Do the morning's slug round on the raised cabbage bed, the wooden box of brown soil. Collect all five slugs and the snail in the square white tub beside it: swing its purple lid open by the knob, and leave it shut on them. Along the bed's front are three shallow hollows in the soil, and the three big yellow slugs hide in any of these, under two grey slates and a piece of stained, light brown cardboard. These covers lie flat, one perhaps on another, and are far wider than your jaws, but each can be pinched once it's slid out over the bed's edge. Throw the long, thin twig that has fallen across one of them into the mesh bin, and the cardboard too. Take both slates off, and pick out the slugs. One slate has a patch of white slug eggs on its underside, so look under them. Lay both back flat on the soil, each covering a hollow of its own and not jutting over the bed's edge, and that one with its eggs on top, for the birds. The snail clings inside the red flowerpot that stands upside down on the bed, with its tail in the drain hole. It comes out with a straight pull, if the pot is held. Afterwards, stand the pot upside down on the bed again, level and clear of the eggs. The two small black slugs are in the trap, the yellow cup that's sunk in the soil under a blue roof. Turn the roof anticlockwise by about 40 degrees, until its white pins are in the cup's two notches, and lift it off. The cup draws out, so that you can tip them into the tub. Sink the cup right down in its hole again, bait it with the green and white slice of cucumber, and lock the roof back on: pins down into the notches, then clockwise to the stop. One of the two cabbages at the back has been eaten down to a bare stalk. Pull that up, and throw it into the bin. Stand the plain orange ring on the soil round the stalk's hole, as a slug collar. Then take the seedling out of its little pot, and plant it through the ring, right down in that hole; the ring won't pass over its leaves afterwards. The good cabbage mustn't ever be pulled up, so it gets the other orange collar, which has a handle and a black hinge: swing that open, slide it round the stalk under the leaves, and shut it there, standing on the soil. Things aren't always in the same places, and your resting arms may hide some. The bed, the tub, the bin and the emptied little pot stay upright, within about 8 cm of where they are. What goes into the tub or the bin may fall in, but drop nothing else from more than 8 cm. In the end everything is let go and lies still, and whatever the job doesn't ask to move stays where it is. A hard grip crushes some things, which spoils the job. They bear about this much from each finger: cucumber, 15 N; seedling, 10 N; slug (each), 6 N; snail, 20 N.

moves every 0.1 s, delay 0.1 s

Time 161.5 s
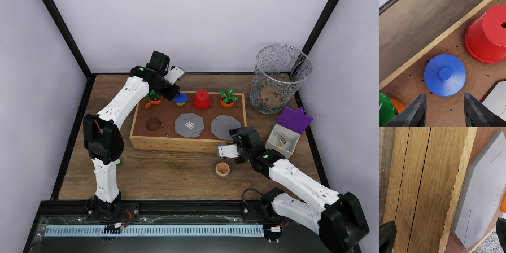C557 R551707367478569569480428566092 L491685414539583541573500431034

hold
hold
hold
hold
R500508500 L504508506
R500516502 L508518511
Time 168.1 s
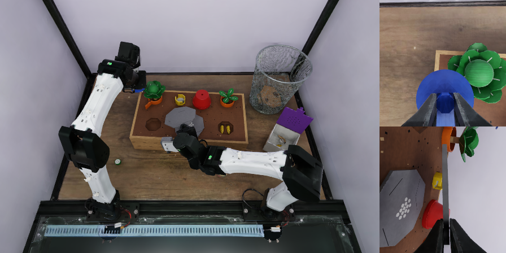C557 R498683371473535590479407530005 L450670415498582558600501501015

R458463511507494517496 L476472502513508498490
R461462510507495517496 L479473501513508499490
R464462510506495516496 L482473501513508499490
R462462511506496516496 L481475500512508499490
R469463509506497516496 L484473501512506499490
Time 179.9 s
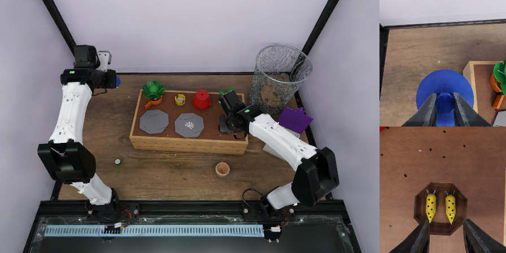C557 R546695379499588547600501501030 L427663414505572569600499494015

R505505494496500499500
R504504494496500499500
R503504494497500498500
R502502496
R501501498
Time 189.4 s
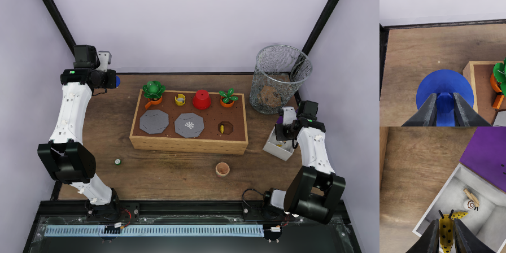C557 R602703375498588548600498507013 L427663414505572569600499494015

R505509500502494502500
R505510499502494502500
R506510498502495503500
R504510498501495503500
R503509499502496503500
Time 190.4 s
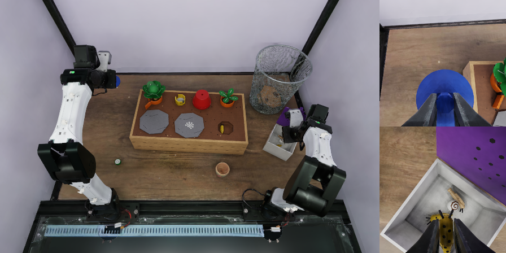C557 R609707375497587548599498510013 L427663414505572569600499494015

R495504499502497503500
R495505498501497503500
R495505497501497503500
R496504497501498502500
R497502499
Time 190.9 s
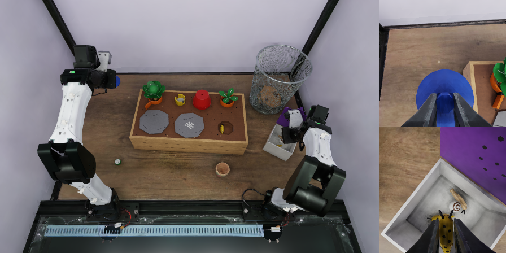C557 R608708375495587549599499512013 L427663414505572569600499494015

hold
R500497501
R500498501
R500498500
hold
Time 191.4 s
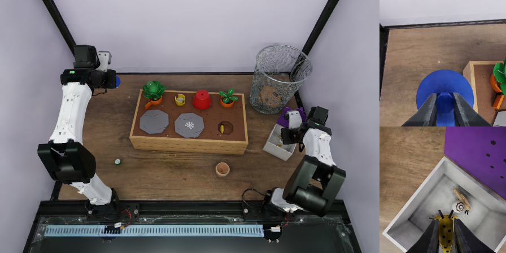C557 R607708375493587550599500513013 L427663414505572569600499494015

hold
hold
hold
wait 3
R501501499499500500517
R501500499499500500517
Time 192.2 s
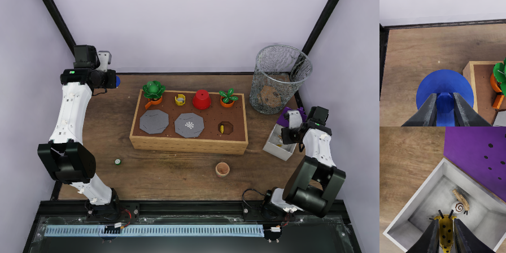C557 R607708375494586550599499513015 L427663414505572569600499494015

R501500499499500500511
hold
R487494499499501500500
R473488499499502501500
R462482499500503501500
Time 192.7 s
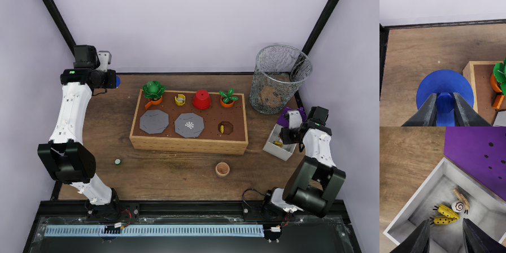C557 R606708375494586550599499514029 L427663414505572569600499494015

R457479499500505501500
R459481497499507502500
R461483496497509502500
R463482498498510502500
R463478500499511501500
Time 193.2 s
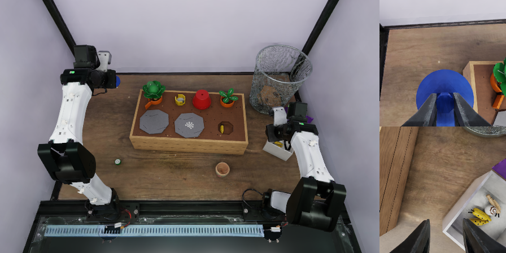C557 R589701374493586550599499516029 L427663414505572569600499494015

R464476500500511501500
R465476500500511501500
R465481500500512501500
R464486500500512500500
R462492501499512500500
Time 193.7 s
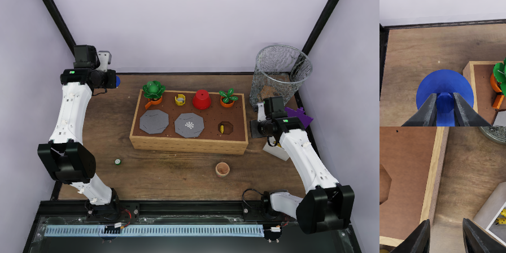C557 R571693374493586550599501513029 L427663414505572569600499494015

R462497502499512500500
R463498504499512500500
R463498504501512500500
R476496505502511500500
R479496505502511499500
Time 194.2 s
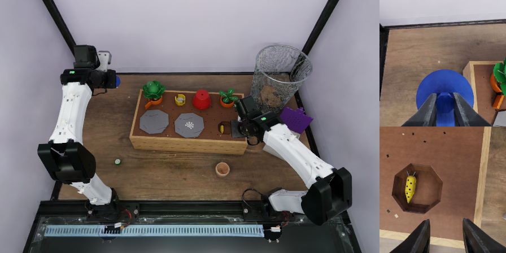C557 R554693373495587548600501509029 L427663414505572569600499494015

R482495506502510499500
R479495506502508499500
R483496505502507499500
R490500506502507499500
R493502507502506499500
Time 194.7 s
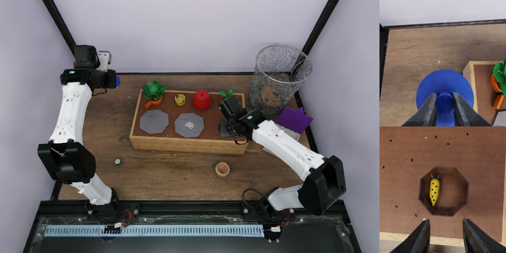C557 R545693373497587548600502503029 L427663414505572569600499494015

R493504509502505499500
R492504510502504499500
R492503511503504499500
R491501511504504499500
R491500512505503500500
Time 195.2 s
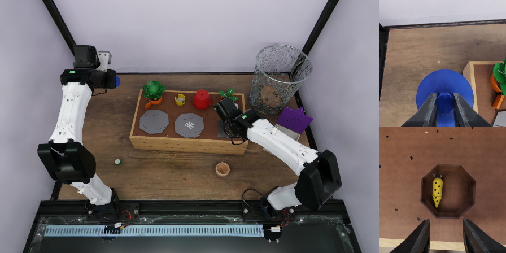C557 R544697374499589547600500501029 L427663414505572569600499494015

R491499511505503500500
R494497511504503500500
R496497509504503499500
R496497508504503499500
R497496508504503500500
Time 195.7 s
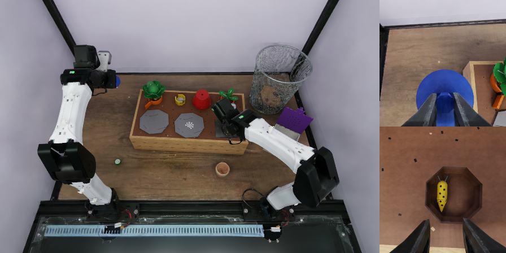C557 R542698375500588547600500500029 L427663414505572569600499494015

R496495508504502500500
R497496507503502500500
R498496505
R499498502
hold
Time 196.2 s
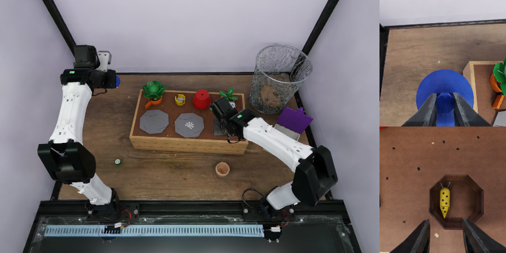C557 R541697377501587550600500498029 L427663414505572569600499494015

hold
hold
R500503509503500502494
R500506518506501505494
R500510521506501505500
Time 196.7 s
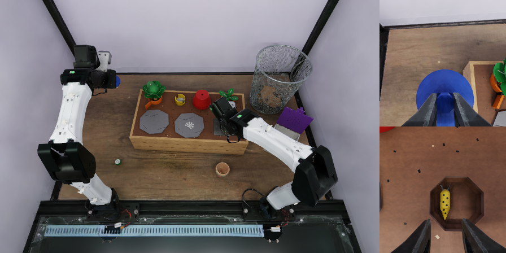C557 R541696378500586552600502498026 L427663414505572569600499494015

R502518518504501503500
R503520511500500500500
R502521505498499498500
R503519501496498497500
R504520499496498497500
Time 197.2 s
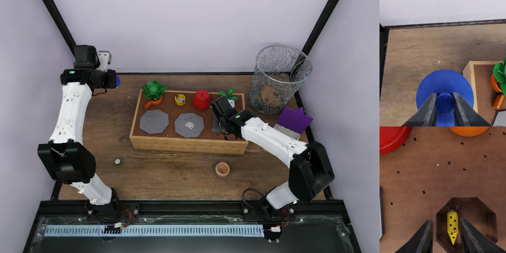C557 R540699384498583556600506495024 L427663414505572569600499494015

R505521497495498496500
R506521497495498496500
R506522496494498496500
R506522496494498496500
R506519495495498496500
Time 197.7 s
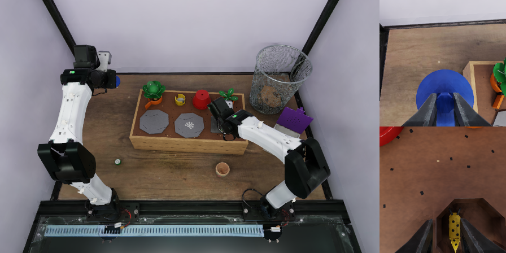C557 R539703384500584554600503495024 L427663414505572569600499494015

R506515495496498497500
R507515494495498497500
R508515494495498497500
R508515494495498497488
R507515494495498497488
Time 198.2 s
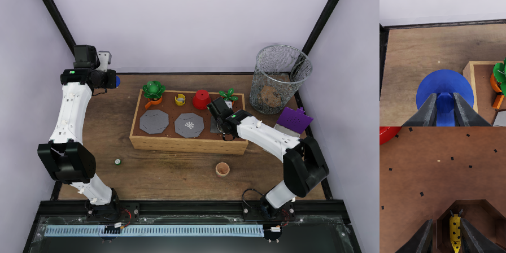C557 R539704385500584554600503495022 L427663414505572569600499494015

R507515493495499497492
R508515492494499496500
R509515492494499496500
R509515492494499496500
R508515492494500496500
R508514492494500497500
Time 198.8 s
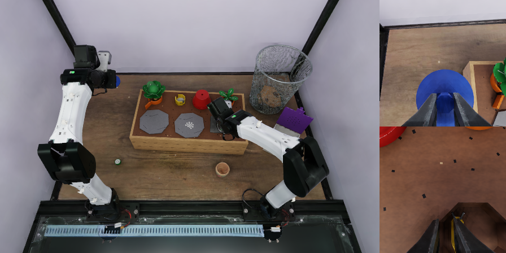C557 R539703385499584555600503497012 L427663414505572569600499494015

R508514492494500497500
R508514492494500497500
R508514491494500497500
R508514492494500497500
R508505492497500499500
R508496491499500500500
R508486490501500502500
R508477489502500502500
R504469480499500500500
R500463472495499497500
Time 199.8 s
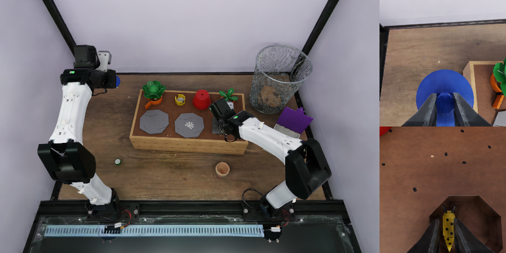C557 R541703383500585553600502496012 L427663414505572569600499494015

R499468477496500498500
R498475484
R502484490
R502485494
R500484498503502502500
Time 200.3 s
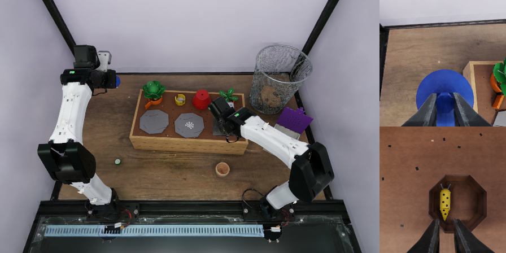C557 R541699377503588547600498498012 L427663414505572569600499494015

R499483499504502502500
R498483501504502503500
R497486502504501502500
R498492502
hold
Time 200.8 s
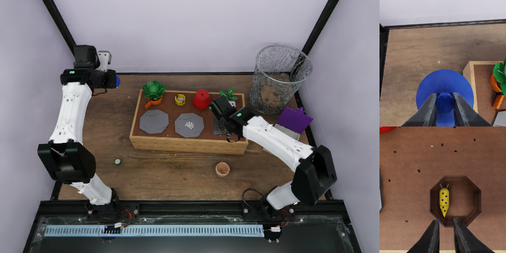C557 R541694377502587550600500496012 L427663414505572569600499494015

hold
hold
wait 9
R500507509502500502508
R501511518505500504508
R502516523506500505506
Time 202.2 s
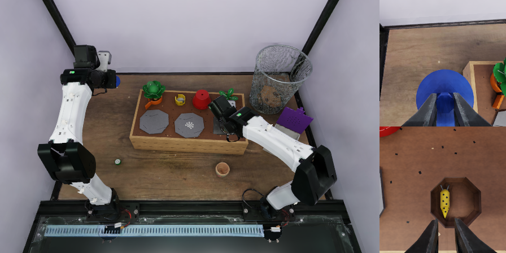C557 R541694377502586551600501496017 L427663414505572569600499494015

R503520524506499504500
R500515517504498504500
R497513511502497503500
R496512506500497502500
R498515503498498500500
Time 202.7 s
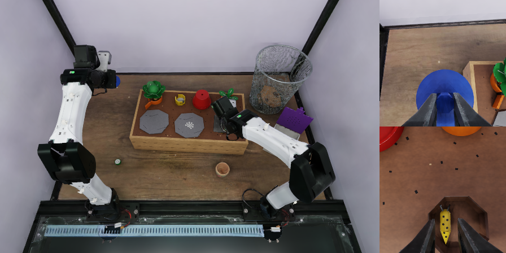C557 R542699383500583556600504495020 L427663414505572569600499494015

R500519501496498499500
R501519499495498498500
R502517499496498499500
R501515498496498499500
R502515498496499499500
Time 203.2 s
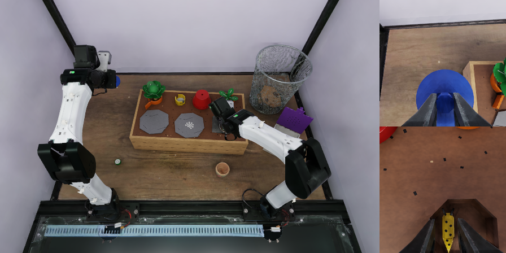C557 R541703384501584554600502495020 L427663414505572569600499494015

R501516498496499499500
R502515499496499499500
R502511499497499500500
R502508499
R502506499
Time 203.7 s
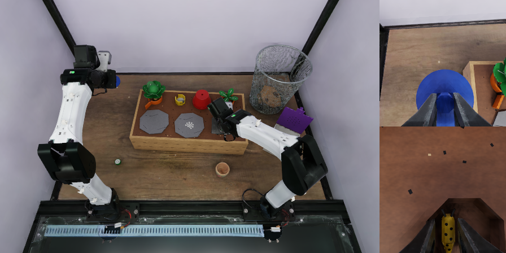C557 R541706384503586551600499495020 L427663414505572569600499494015

R502506499
R502506499
R501505498
R501504498
hold
hold
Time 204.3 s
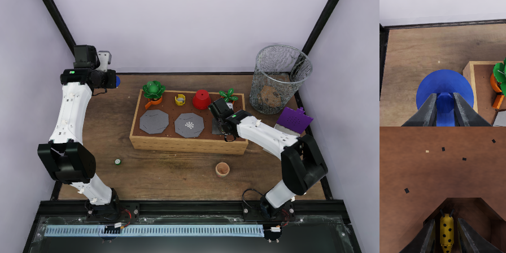C557 R541707384502586550600500496020 L427663414505572569600499494015

hold
hold
hold
R500501498499500500492
R501500498500500500492
R501500499500500499494
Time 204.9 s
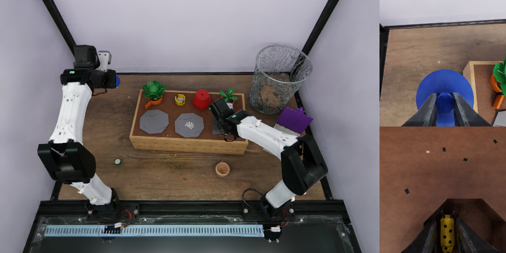C557 R541707384501586550600501496015 L427663414505572569600499494015

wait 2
R502499500
R502490500503500501500
R502480500505500503500
R502471499507500504500
R500463499508500505500
R499465487502500501500
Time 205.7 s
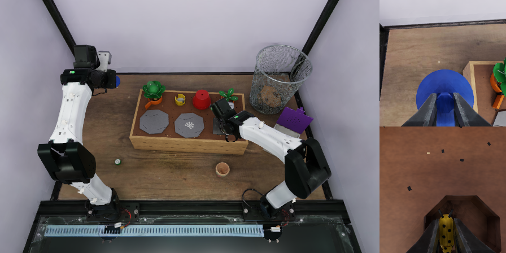C557 R542704383499585553600503497013 L427663414505572569600499494015

R499468476495501496500
R498476480494501496500
R498482487497501497500
R502491494499503498500
R502493498501503499500
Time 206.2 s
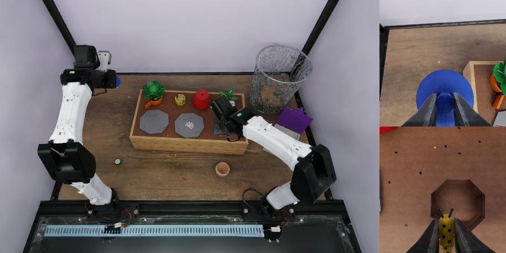C557 R541697377500587549600500499013 L427663414505572569600499494015

R500490501502503501500
R498490503503503501500
R497490503503502501500
R497491504503502501500
R498495502
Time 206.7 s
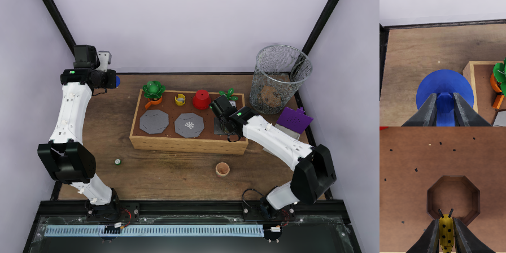C557 R542695377502587549600499497013 L427663414505572569600499494015

R500498501
hold
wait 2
R514500500500498500500
R528500499
R541500498500496500500
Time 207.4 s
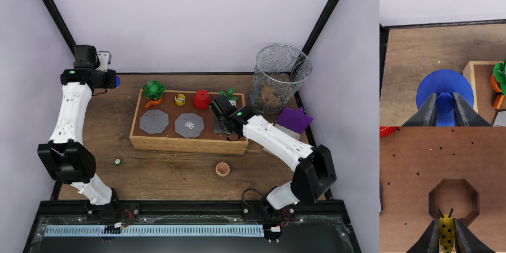C557 R543694377503586550600500495013 L427663414505572569600499494015

R546503497499495500500
R542506497499492500500
R538508497498490500500
R537510497498489499500
R537509498498489500500
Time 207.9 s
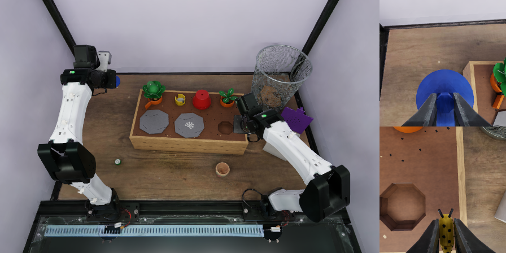C557 R562692377504586551600500493013 L427663414505572569600499494015

R536509498498488500500
R535509498499488500500
R533515498499487500500
R531520498499487501500
R531524499499487501500
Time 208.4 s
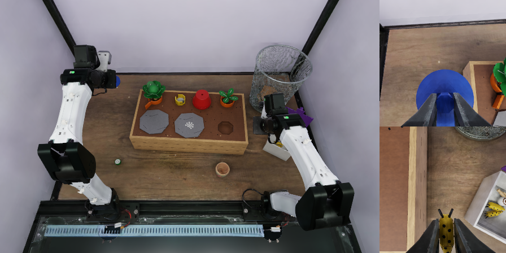C557 R580693376503586550600498496013 L427663414505572569600499494015

R530524501500487501500
R529524502501486501500
R529524503501486501500
R517520504501487502500
R515521504501488502500
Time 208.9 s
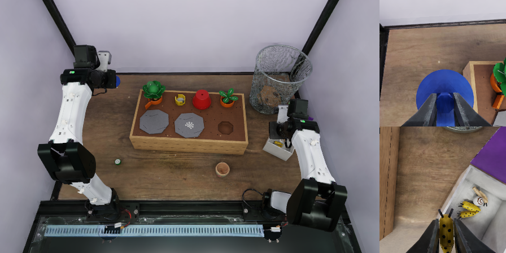C557 R596699374502587549600497500013 L427663414505572569600499494015

R513519504501488503500
R515520503501489503500
R511517502501491503500
R506516502502491503500
R503514502502492503500
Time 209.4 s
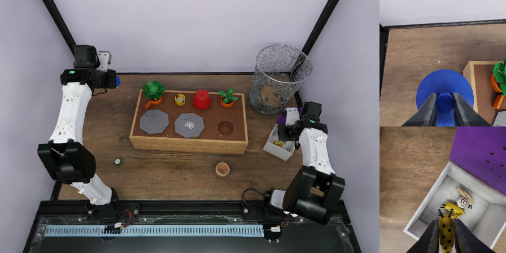C557 R604703374500587549600497505013 L427663414505572569600499494015

R504515502501493503500
R505515501501494503500
R503515501501493503500
R503513501501494503500
R503514501501494504500
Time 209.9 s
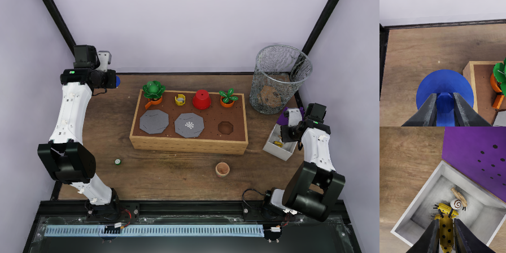C557 R607704375499587549600496508013 L427663414505572569600499494015

R502514501501494504500
R500512501501494504500
R497510502501495504500
R495509502501495504500
R495509502501495504500
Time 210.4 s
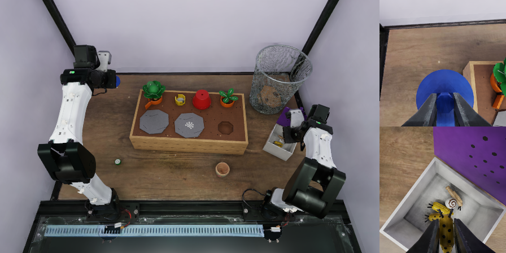C557 R609706374498587549599497510013 L427663414505572569600499494015

R495508502502496504500
R495508502502496504500
R495507501501497503500
R496506500500497503500
R497503500
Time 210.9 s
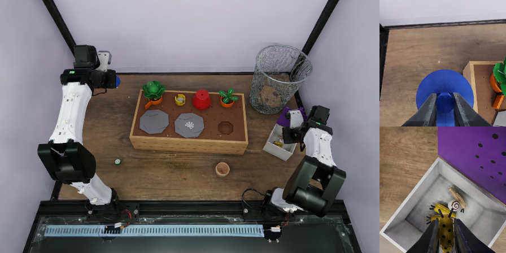C557 R609708375495587549599499512013 L427663414505572569600499494015

R498501500
hold
hold
hold
hold
R500500499500501499517
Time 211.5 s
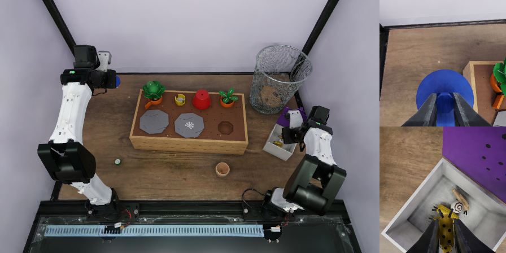C557 R608708375493587550599500514013 L427663414505572569600499494015

R501501499500501500517
R501500499500501500511
R502498500
R488493504504501499540
R475487508507502500540
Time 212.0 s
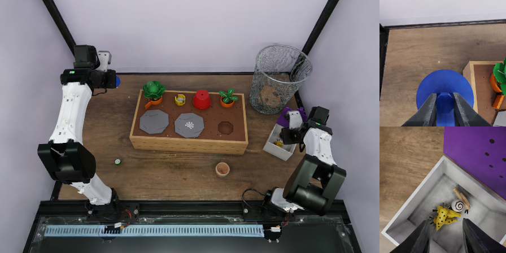C557 R608709375493587549599501514036 L427663414505572569600499494015

R465482510511503500527
R461478513513504501500
R464478514513506501500
R466480514512507502500
R466481515512508502500
